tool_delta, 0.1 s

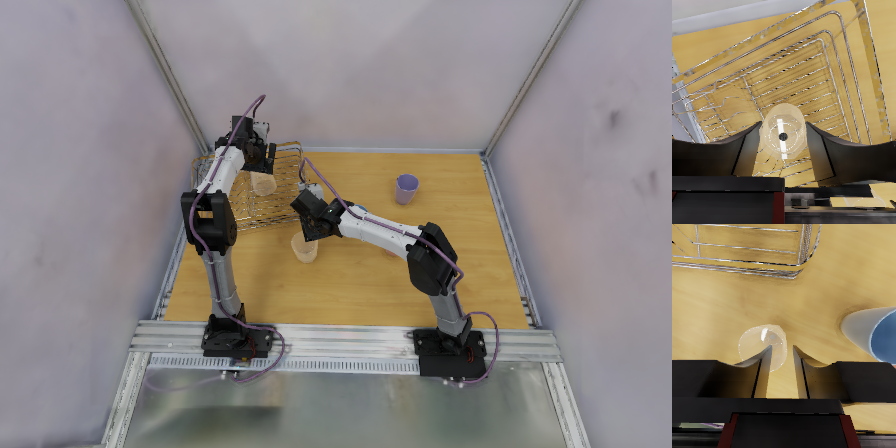R -69 836 471, -25 83 50, 94 8 33, 33. L -259 812 711, 10 81 58, 98 1 -17, 67. Camera 945, 0 86 52, 100 0 0

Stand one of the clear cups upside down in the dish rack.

R488503517500500500501 L509499502500510500459
